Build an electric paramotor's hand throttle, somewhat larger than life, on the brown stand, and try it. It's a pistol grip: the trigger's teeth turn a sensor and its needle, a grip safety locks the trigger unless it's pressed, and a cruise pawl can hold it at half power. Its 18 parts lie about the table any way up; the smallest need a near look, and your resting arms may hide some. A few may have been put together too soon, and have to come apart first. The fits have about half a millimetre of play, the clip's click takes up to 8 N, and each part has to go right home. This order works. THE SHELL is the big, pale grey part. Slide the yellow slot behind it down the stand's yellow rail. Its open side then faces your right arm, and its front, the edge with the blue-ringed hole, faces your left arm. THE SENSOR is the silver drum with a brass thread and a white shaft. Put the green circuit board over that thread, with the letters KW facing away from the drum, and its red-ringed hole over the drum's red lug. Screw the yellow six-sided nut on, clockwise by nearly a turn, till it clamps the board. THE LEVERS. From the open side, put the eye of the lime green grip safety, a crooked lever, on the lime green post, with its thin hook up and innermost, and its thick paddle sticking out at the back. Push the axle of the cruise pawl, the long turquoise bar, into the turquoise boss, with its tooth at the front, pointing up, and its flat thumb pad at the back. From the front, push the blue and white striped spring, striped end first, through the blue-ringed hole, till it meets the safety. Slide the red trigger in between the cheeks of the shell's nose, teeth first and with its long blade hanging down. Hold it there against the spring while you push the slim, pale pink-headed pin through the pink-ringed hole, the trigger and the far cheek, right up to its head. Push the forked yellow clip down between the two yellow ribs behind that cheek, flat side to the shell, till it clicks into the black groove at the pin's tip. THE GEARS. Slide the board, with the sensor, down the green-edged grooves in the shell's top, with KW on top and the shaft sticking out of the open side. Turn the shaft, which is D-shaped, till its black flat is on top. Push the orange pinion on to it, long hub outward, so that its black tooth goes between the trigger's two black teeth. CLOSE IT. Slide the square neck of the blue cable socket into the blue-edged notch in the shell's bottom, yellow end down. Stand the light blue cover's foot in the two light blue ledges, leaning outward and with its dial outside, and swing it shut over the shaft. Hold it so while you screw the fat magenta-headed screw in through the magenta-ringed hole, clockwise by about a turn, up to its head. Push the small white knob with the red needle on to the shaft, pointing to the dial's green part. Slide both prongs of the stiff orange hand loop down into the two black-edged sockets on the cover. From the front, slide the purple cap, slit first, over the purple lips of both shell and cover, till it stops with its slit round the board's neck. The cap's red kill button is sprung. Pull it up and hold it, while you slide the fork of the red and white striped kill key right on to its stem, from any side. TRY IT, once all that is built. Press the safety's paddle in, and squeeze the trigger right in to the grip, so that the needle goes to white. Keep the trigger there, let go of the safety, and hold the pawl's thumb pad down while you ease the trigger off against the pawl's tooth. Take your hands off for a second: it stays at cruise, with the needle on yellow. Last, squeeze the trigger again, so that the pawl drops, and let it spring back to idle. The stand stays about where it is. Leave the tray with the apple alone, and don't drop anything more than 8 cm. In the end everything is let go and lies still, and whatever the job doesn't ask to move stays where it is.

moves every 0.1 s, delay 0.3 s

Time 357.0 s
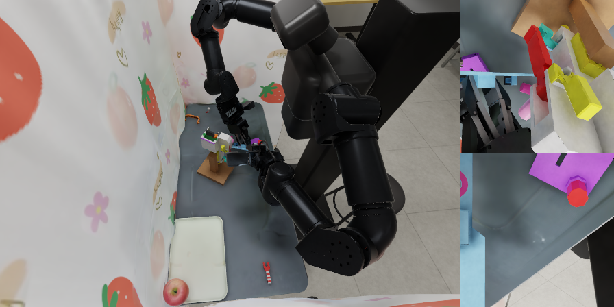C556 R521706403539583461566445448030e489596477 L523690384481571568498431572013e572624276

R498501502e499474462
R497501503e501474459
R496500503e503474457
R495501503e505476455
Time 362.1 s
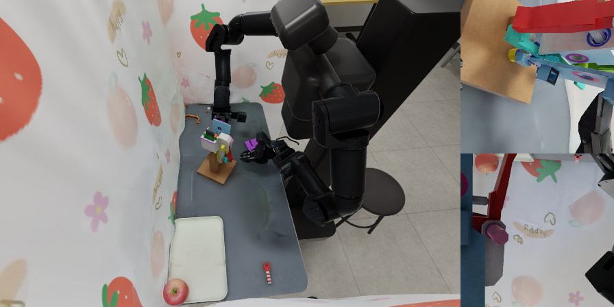C556 R494693405507483402510402517030e503624495 L517724397416553514516500599013e588663314

R500503499
R500502499
R499502499e504505503
R499502499e505505503
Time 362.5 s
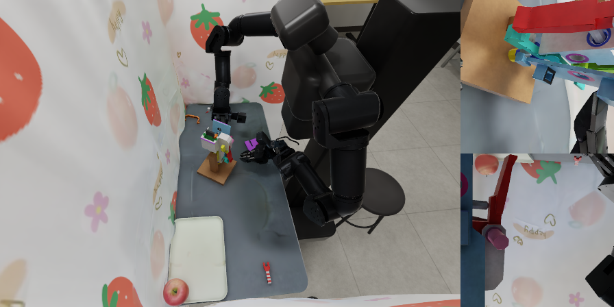C556 R493694405507484402510402517030e503625494 L517724397416553514516500599013e588663314

R498503500
R499503500
R500503500
R500503499
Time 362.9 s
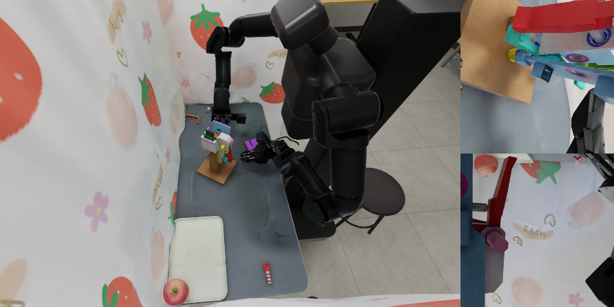C556 R493694405507483402509402517030e504627494 L517724397416553514516500599013e588663314

hold
hold
hold
hold
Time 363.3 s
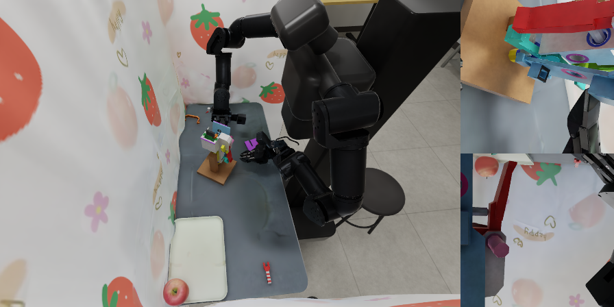C556 R493696405507483402510402517030e504628494 L517724397416553514516500599013e588663314

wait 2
R499499499502500499490
R498498498503499499490
R498498498504499499490
R498498497504500498490
R497498497504500498490
R497498497505500498490
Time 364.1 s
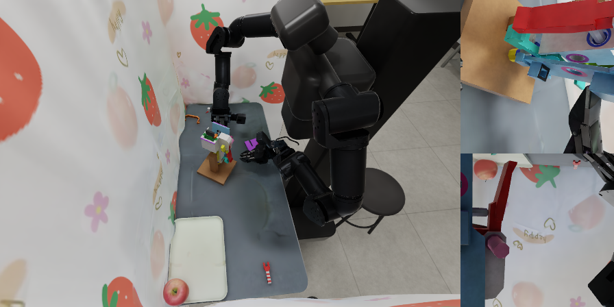C556 R493695404507486401508401515030e504626494 L517724397416553514516500599013e588663314

R498498497505500498490
R498498497504500499490
R498499498503500499490
R498499498503500499490
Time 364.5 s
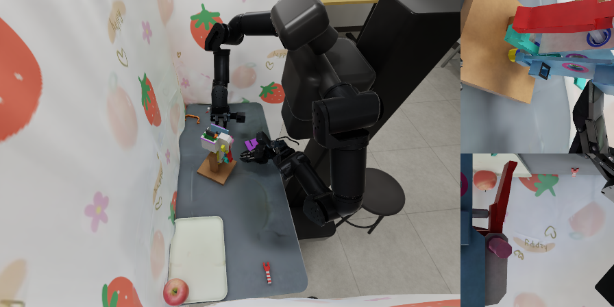C556 R492695402507492401505400508030e503624494 L517724397416553514516500599013e588663314

R498499498503500499490
R498499499503500499490
R498499499
R498499499502500499490
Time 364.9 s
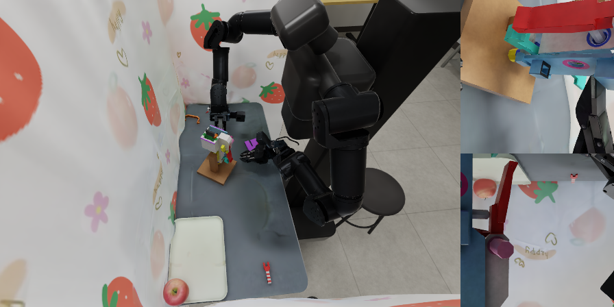C556 R492695401507497400503400504030e502622495 L517724397416553514516500599013e588663314

R498499499
R498499499502500499490
hold
hold
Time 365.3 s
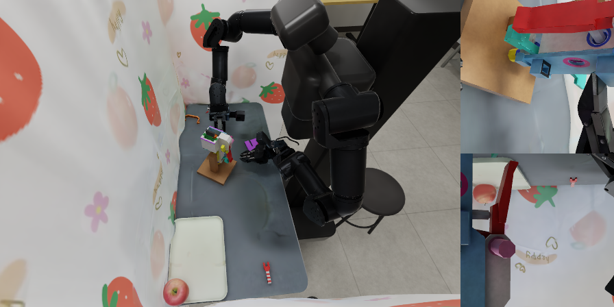C556 R491695400507500400501400501030e501621495 L517724397416553514516500599013e588663314

hold
hold
L497487482501503503538
L493474463502506506538
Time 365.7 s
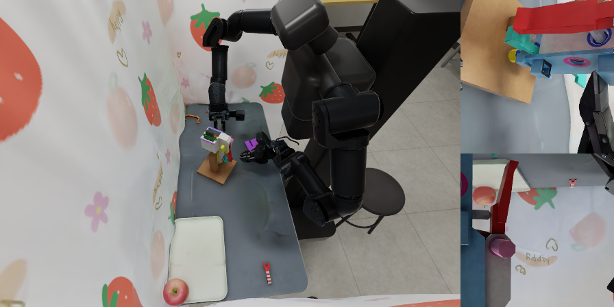C556 R491694400507501400500400499030e501620495 L517724397416553514516500599013e588662313

L490466456501507507527
L489461461502507507509
L489453475503507507500
L489448485502507507500
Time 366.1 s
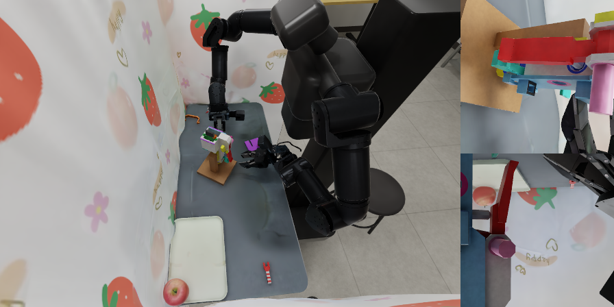C556 R491694400507501400500400499030e501620495 L515718389414548519522499598045e587656304

L489444499502508507500e499476479
L490445505502508507500e499480484
L490445509503507507500
L489446511502507507500
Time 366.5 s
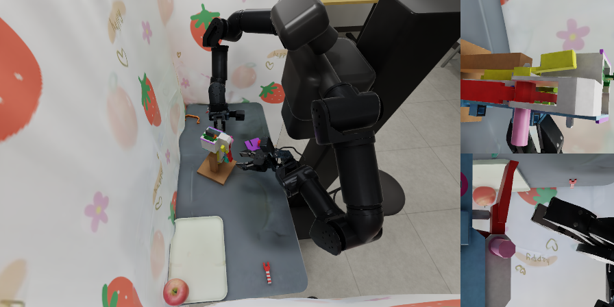C556 R491694400507501400500400499030e501620495 L511699380413539530532499595050e585644289

L480456515502506507500
L473467518502505506500
L481482511502502503500
L492490504
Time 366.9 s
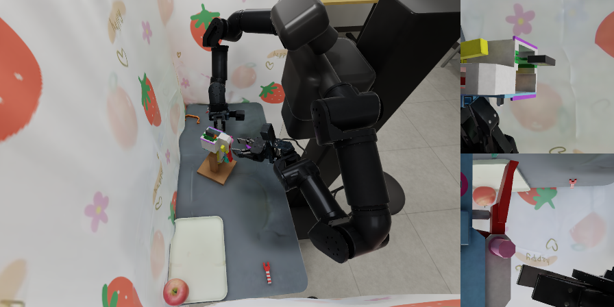C556 R491694400507501400500400499030e501620495 L507678384413530540542500591050e583638284

hold
hold
hold
L496499502
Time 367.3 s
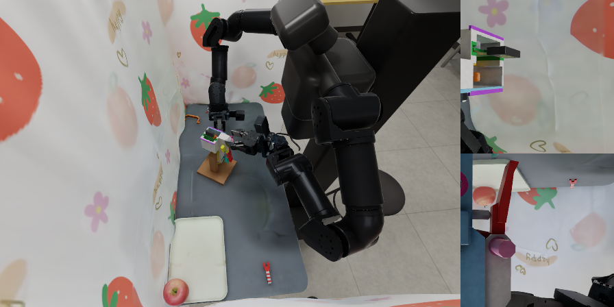C556 R491694400507501400500400499030e501620495 L501672388414526543545500589050e579640286

L492501504
L490502505
L491503504
L492502503
L495501502
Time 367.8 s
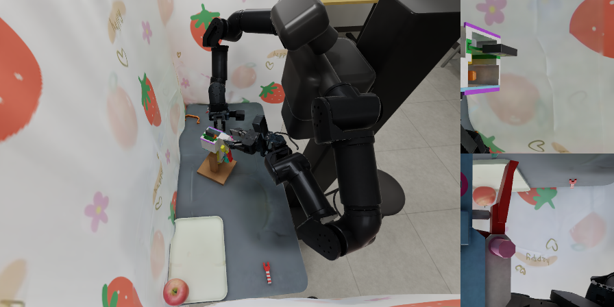C556 R491694400507501400500400499030e501620495 L499672389414526543545499589050e578642286

L496501502
L495503502
L493503502
L494502502
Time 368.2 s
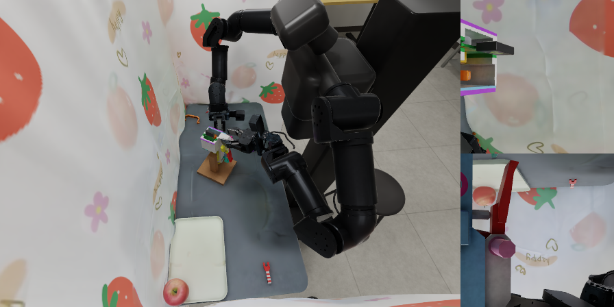C556 R491694400507501400500400499030e501620495 L497673390414526543545499589050e577644288

L496501501
hold
hold
hold
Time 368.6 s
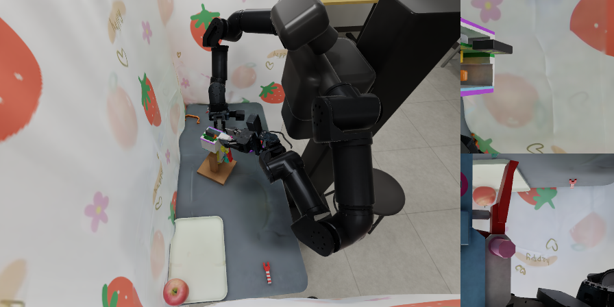C556 R491694400507501400500400499030e501620495 L495673391414526543545499589050e576645289

L500501500500500500460
L500501500500500500460
L500500500500500500462
L500500500500500500468
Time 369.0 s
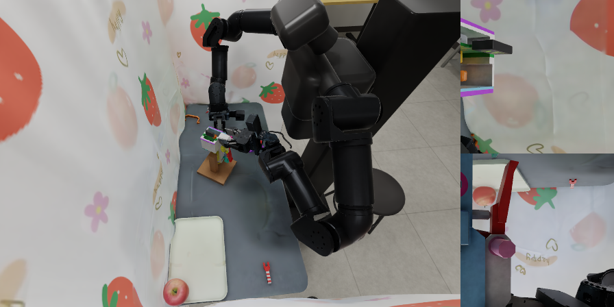C556 R491694400507501400500400499030e501620495 L494673391414526543545500589045e576645289

L500500500500500500468
L500500500500500500468
hold
hold
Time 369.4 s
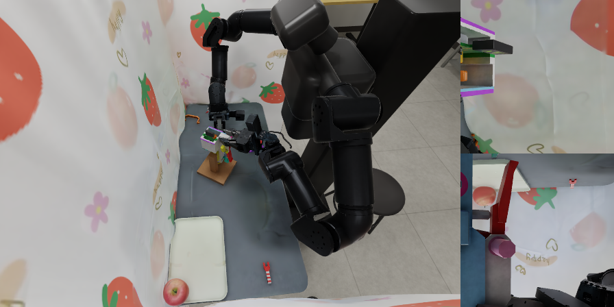C556 R491694400507501400500400499030e501620495 L494674391414526543545500589034e576645290

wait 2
R499500500500500500517
R499500500500500500517
R498500515499501499514
R498499529497502497500
R497502526494506493500
R498502514490508489500
R502504508488508487500
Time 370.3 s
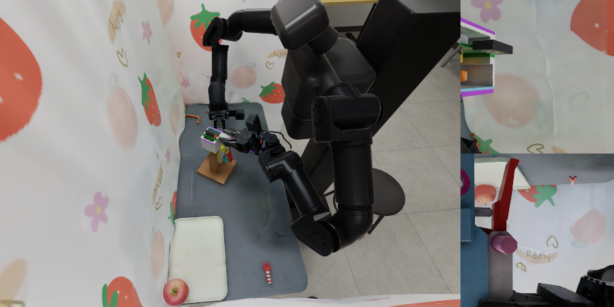C556 R490694403506499400499400501045e502620495 L494674391414526543545500589034e576645290

R502505507489508488500
R502505507489508488500
R501504507489507488500
R501505506490508487500
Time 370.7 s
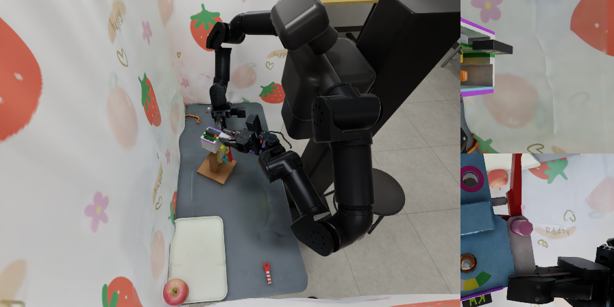C556 R489693409494484401485403517045e505625497 L494674391414526543545500589034e576645290

R500505506490509487500e517522502
R502505507490509487500e520522504
R500506509490510486500
R500507508491510486500
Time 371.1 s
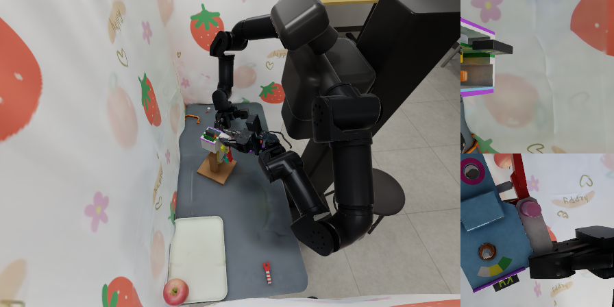C556 R488694412478471407471410534045e508632495 L494674391414526543545500589034e576645290

R500506506491509487500
R501506505491509487500e521518504
R501506505491509486500e525519506
R501507509492511486500
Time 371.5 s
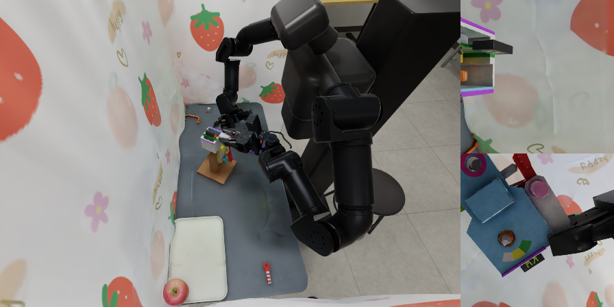C556 R487696415459465416461423551045e514640496 L494674391414526543545500589034e576645290

R501508508493511486500
R503507507492510486500
R504507506492510486500e523512506
R505507504492510486500e527513508
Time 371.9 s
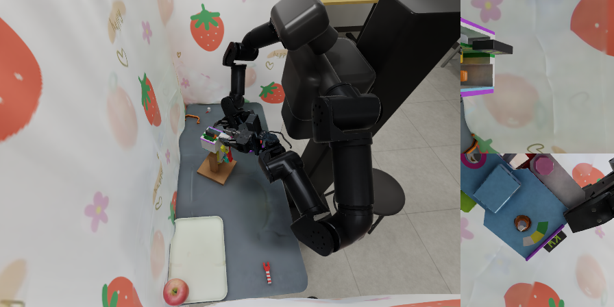C556 R486698417441465427456438565045e522646497 L494674391414526543545500589034e576645290

R504507508492512485500
R506507507493511485500
R506506505494510486500
R505504503497506492500e516505505
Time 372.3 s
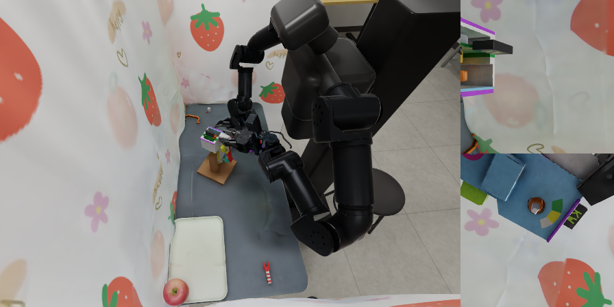C556 R486700419425471441456455578045e529650498 L494674391414526543545500589034e576645290

R504502501e513504503
R501502504
R501501502
R501501502
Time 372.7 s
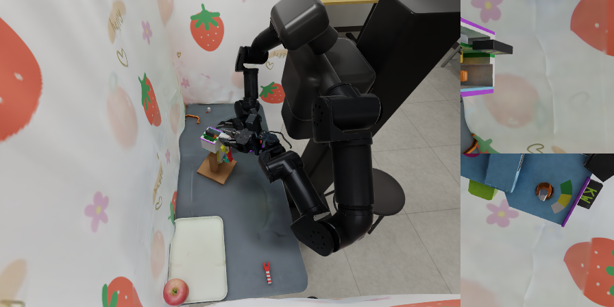C556 R487701419415479451459467585045e533651500 L494674391414526543545500589034e576645290

R501501502
hold
hold
R501502502497505494500
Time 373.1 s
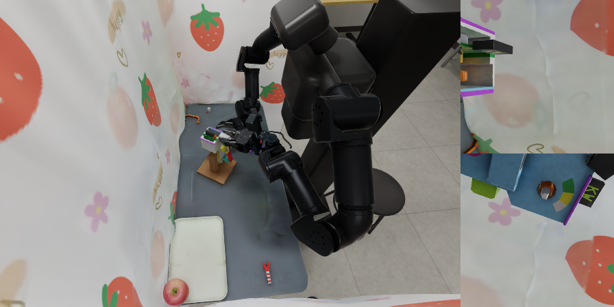C556 R488702420415480451459467585045e535652500 L494674391414526543545500589034e576645290

R503505504495510489500
R506505502494510486500
R506505502494510486500e520505505
R505505503494511486500e523505505
R507507505494512485500
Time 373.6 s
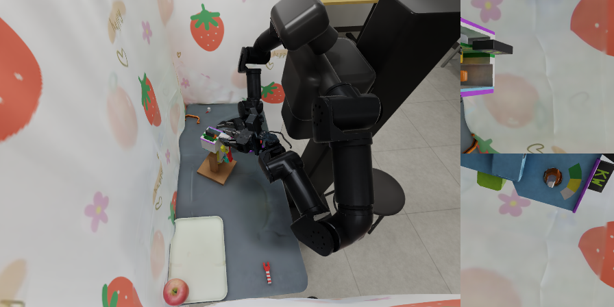C556 R488703422409487460464475590045e537652500 L494674391414526543545500589034e576645290

R507506503494511486500
R506504502495511486500
R506504501496511486500e517504501
R506503501495511486500e520505500
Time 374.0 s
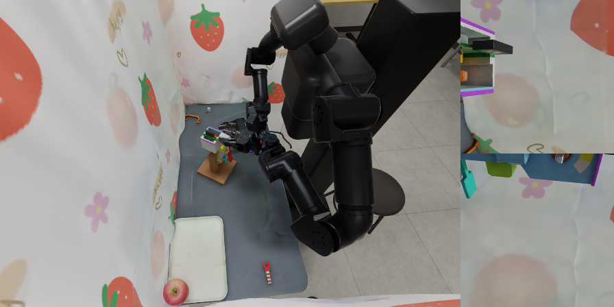C556 R489706423403504476476489596045e543654502 L494674391414526543545500589034e576645290

R507506504495513486500
R507505502495512486500
R506504499495511486500
R506503500496511487500e518507495
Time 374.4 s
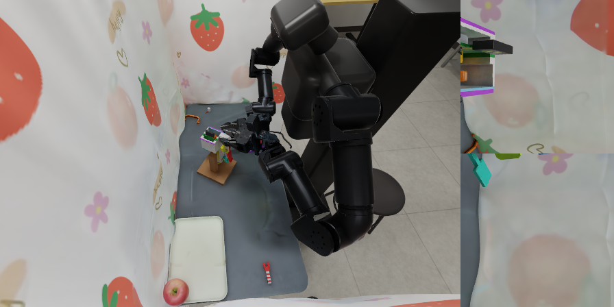C556 R491708425403523492492498600045e548655502 L494674391414526543545500589034e576645290

R506503500496512487500e522508493
R508505502496514486500
R507504500497513486500
R505503499497512487500
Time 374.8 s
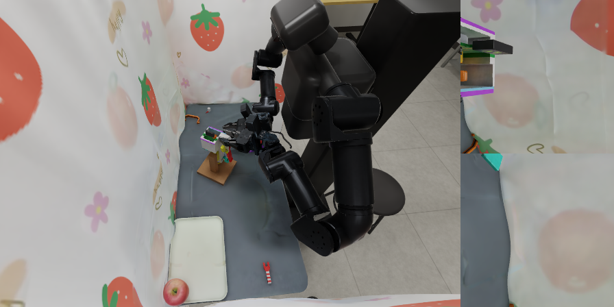C556 R493710426409541507509503600045e552657500 L494674391414526543545500589034e576645290

R504502499497512487500e527511484
R506503500497513487500e543513478
R516510505496511489500
R522517508497508491500
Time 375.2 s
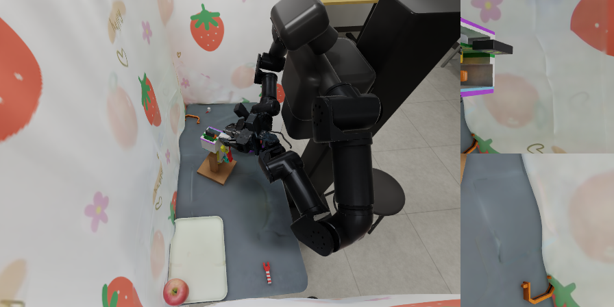C556 R496712427422559521528502596045e557660496 L494674391414526543545500589034e576645290

R524521510499504495500e531499496
R522521509e534497496
R525522509
R517514506
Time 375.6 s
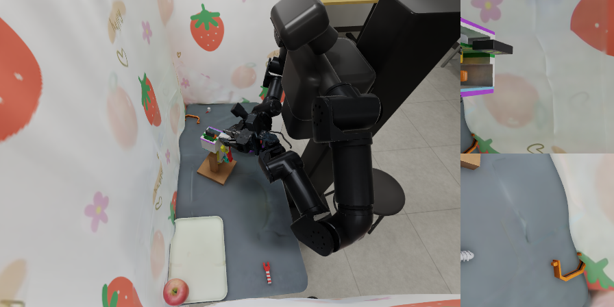C556 R501716429433569528540501592045e569662492 L494674391414526543545500589034e576645290

R506512505e518498495
R501512505e519499492
R503513506
R501510504
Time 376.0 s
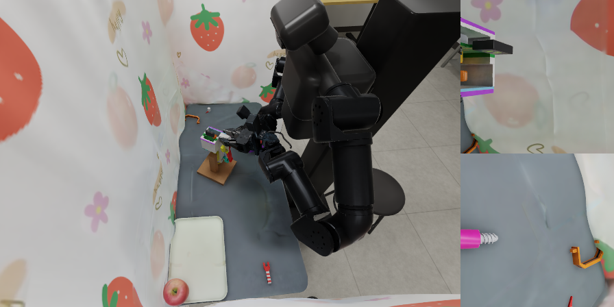C556 R507723432434570529541501591045e578661491 L494674391414526543545500589034e576645290

R499507503
R499507502e512500493
R499507502e514500491
R502508504
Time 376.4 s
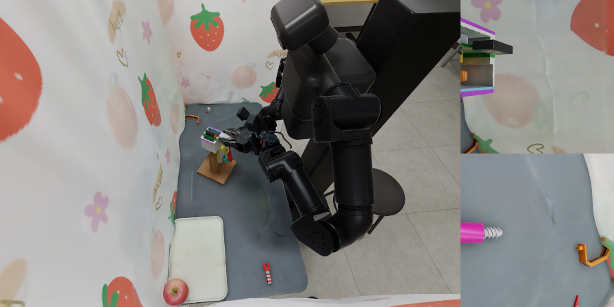C556 R507727434434570529541500591045e583661489 L494674391414526543545500589034e576645290

R501506503
R500502501
R500500499
Re504500496
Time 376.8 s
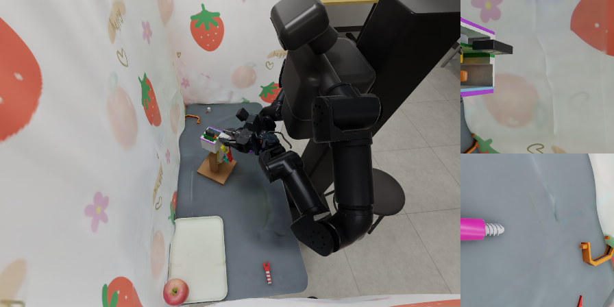C556 R507730436434570529541500591045e586661488 L494674391414526543545500589034e576645290

Re504500496
hold
hold
hold
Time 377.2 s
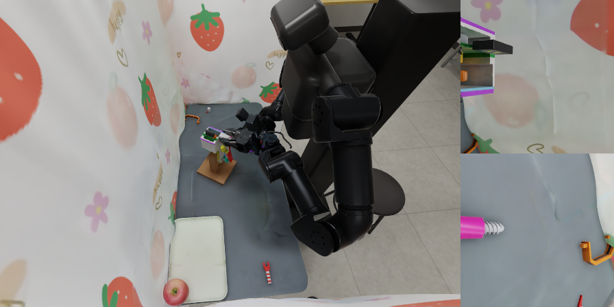C556 R507730436435570529541500591045e586661487 L494674391414526543545500589034e576645290

R495504502499500499500
R491508504499499498500
R491506506
R492505505
R493506504
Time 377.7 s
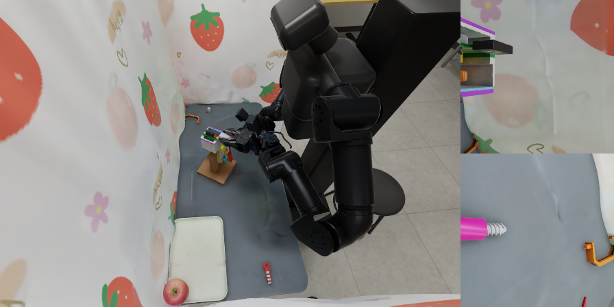C556 R506731436436571528541501591045e586661487 L494674391414526543545500589034e576645290

R493506504e502501495
R494504502e504501494
R497505503
R497506503
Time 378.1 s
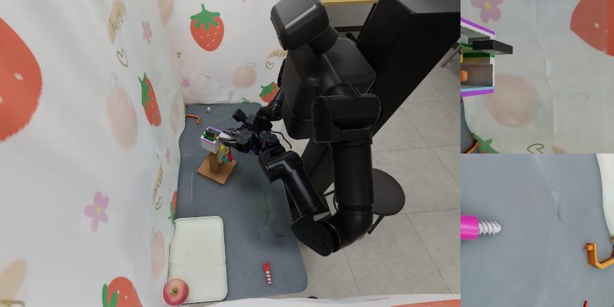C556 R503734437436571527540501592045e585661487 L494674391414526543545500589034e576645290

R496505503
R496502501
R498500501
hold
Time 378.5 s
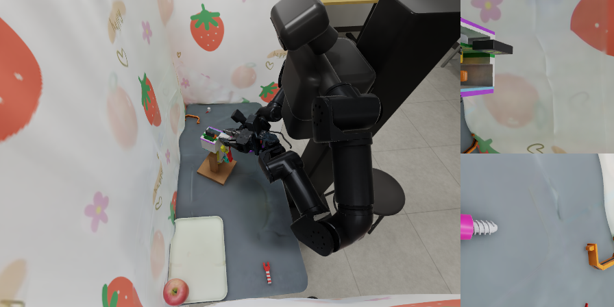C556 R502736438436571528540500592045e585662486 L494674391414526543545500589034e576645290

hold
R499500500500500500460
R499500500500500500460
R500500500500500500468
